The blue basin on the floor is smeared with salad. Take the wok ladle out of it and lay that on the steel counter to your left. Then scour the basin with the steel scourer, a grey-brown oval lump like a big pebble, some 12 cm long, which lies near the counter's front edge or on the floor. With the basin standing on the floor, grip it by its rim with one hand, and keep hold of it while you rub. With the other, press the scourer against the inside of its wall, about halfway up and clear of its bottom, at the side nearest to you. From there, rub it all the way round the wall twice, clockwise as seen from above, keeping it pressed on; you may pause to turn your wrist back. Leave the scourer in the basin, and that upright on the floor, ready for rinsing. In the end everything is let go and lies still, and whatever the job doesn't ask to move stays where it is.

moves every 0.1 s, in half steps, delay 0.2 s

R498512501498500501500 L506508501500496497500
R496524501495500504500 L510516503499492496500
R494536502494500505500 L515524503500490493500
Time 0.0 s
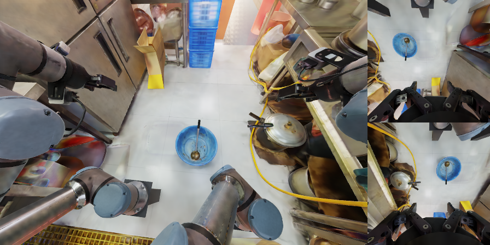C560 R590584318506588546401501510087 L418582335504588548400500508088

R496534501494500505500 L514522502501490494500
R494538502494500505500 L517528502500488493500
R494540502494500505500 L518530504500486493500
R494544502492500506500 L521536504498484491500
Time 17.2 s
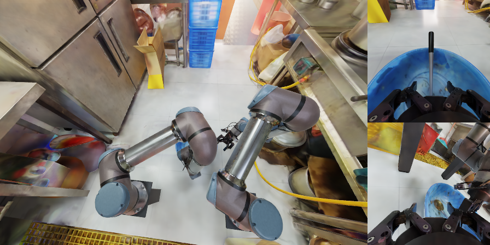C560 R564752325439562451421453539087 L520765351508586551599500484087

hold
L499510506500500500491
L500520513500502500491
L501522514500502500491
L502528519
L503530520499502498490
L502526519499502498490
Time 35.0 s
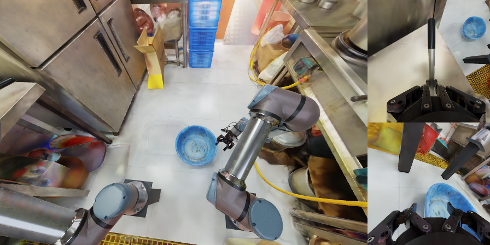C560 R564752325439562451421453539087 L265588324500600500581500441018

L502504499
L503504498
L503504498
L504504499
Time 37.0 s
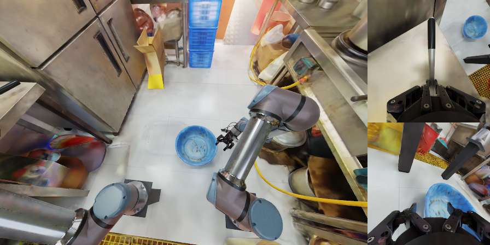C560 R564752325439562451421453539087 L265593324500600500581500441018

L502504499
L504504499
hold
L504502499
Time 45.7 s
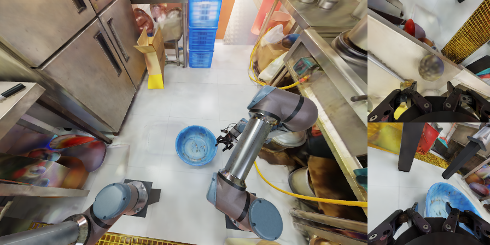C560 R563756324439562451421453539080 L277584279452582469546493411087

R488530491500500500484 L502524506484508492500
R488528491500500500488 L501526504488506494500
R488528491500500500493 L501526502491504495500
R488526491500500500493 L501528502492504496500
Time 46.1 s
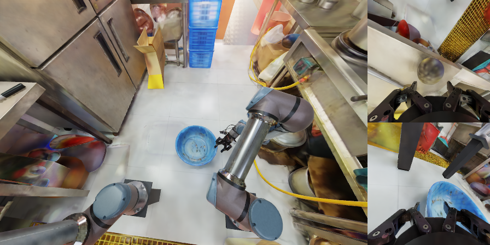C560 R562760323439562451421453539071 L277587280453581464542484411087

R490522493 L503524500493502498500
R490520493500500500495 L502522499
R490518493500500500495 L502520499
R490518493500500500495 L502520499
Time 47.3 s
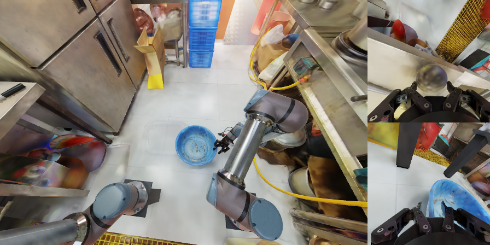C560 R559765321439563451421453538058 L278593279454580461540480411087

R494508495 L502508499
R494508495 L502508499
R494508495 L502508499
R494508495 L502508499
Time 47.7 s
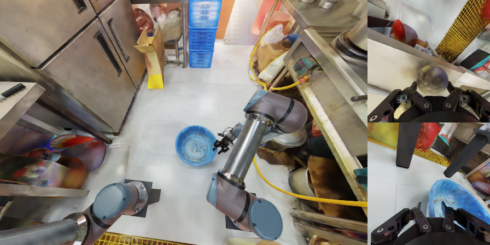C560 R559766321439563451421453538058 L278594279454580461540480411087

R492508493 L502508499
R492508493 L502508499
R492508493 L502510499
R494508495 L499510498
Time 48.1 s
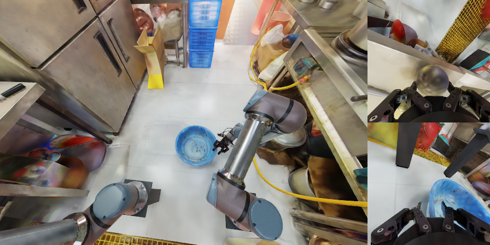C560 R558767320439563451421453538058 L278595279454580461540480411087

R494508495 L499508498
R494506495 L499506498
R495504496 L500504500
R496504498
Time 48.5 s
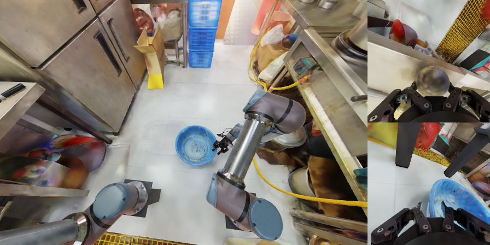C560 R558768320439563451421453538058 L278596279454580462540480411087

R498502497
R498502497498500501460 L500502500500500497460
R498502497498500501460 L500502500500500497460
R499502498498500501460 L500502500502500499460
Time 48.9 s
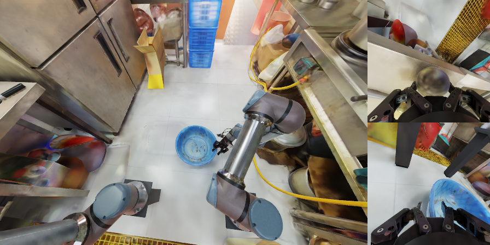C560 R558768320439563451421453538058 L278596279454580462540480411087

hold
R500500500500500500460 L500500500500500500460
R500500500500500500467 L500500500500500500460
R500500500500500500476 L500500500500500500460
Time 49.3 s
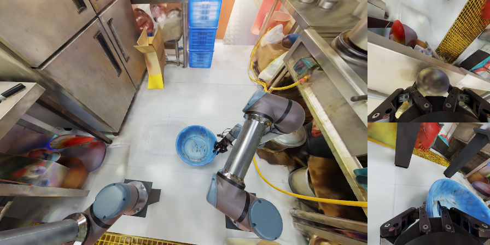C560 R557768320439562451421453539024 L278597279455581462540480411080

R500500500500500500476
R500500500500500500476
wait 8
L500476500
L503452500
L521428504508496504490
L540412507516490508490
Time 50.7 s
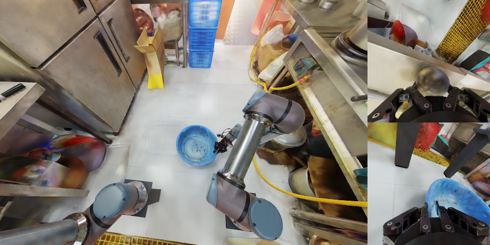C560 R557768320439562451421453539024 L278596279455581462540480411080

L573408512530482512490
L596408517539476515490
L616410519549472518490
L624412520552470518490
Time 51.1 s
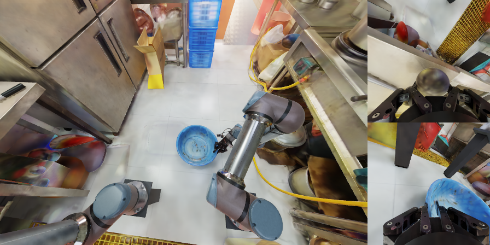C560 R557768320439562451421453539024 L283586280454582466545488411080

L631414520555468518490
L633414521556468520490
L634416520556468520490
L635416522556468520490
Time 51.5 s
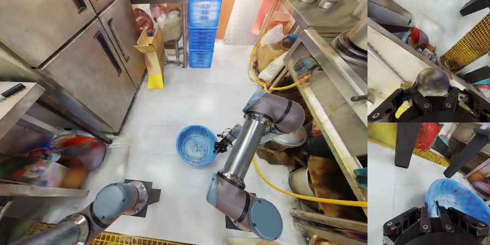C560 R557768320439562451421453539024 L298575282451584478556511418080

L634416520557468519490
L634416520557468519490
L634416520557468519490
L633416519556468520490
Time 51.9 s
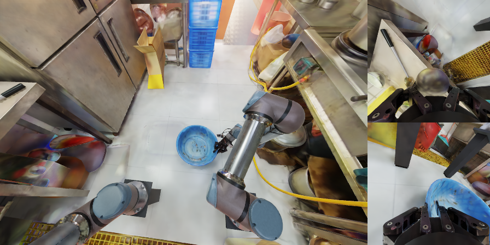C560 R557768320439562451421453539024 L314565285446583491564534432080

L627418518555468518490
L622422517552470518490
L590442512540478512490
L560460506527486509490
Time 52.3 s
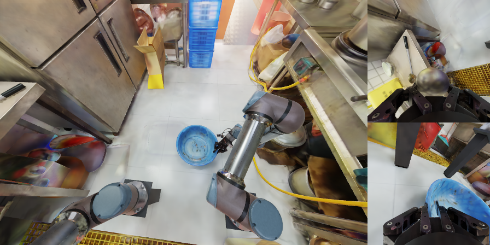C560 R557768320439562451421453539024 L330555288440580501569553451080

L532476503516492505490
L516488501508496504490
L507492500
L504496499
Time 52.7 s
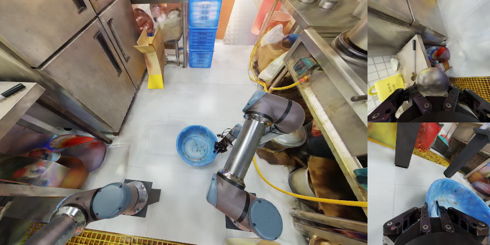C560 R557768320439562451421453539024 L337550289436577506569560461080

hold
hold
hold
hold
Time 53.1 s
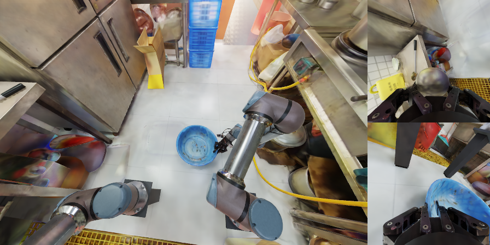C560 R557768320439562451421453539024 L338550289436576507569562462080

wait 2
L497502502
L493504508491502502490
L488508514482504506490
L481512525470508513490
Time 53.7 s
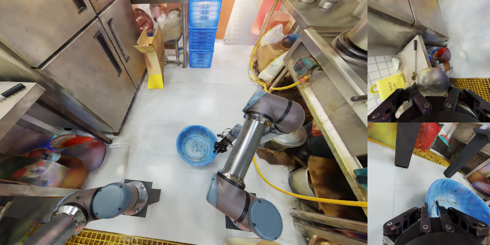C560 R557768320439562451421453539024 L338550289436576507569561462080

L474514538457512520490
L467514553442518527490
L464512571430524534490
L464506594419532542490
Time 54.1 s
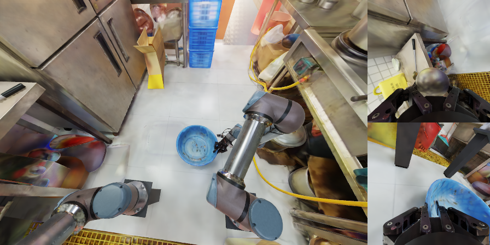C560 R557768320439562451421453539024 L335551292431573499564559451080

L469498620409540550490
L478492651402548556490
L492486690392558563490
L515484729386566568490
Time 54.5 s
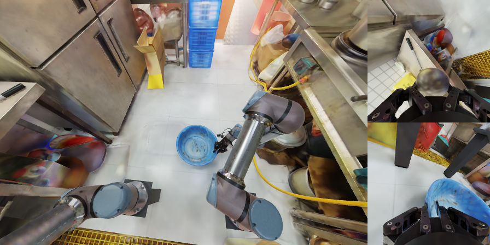C560 R557768320439562451421453539024 L331552303419557486546547425080

L545490771379578573490
L547494721407562556490
L578508753404570559490
L617528783399580563490
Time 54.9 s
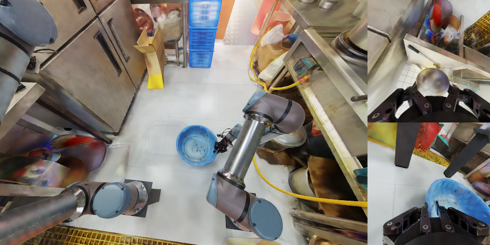C560 R557768320439562451421453539024 L332550330404526491512513402080

L604528733419566549490
L649556769410578557490
L621550700433558541490
L673586738421574548490
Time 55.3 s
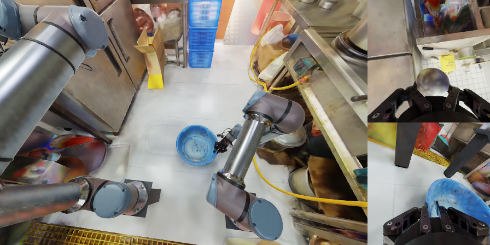C560 R557768320439562451421453539024 L343552360401504515485476404080

L638572679440556536490
L700616717423574544490
L661596666440558534490
L727650696423578541490
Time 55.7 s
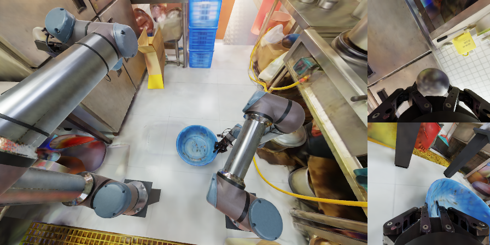C560 R557768320439562451421453539024 L361561385409494541469445423080

L681622646442560532490
L749682662423578541490
L696648617440562531490
L649614582456546524490
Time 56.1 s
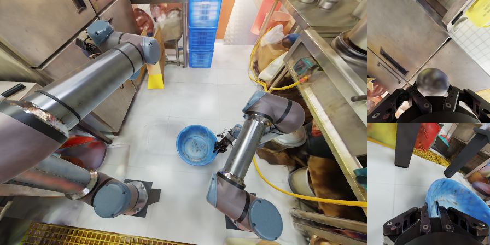C560 R557768320439562451421453539024 L384576406425497566461421452080

L703668583441562528490
L660634561454548523490
L739714561432570532490
L691674542444556526490
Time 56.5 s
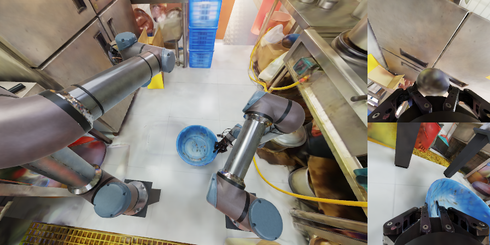C560 R557768320439562451421453539024 L407593418443506582463409481080

L751742521426574532490
L695690507443558524490
L646644499456542519490
L682694471441556522490
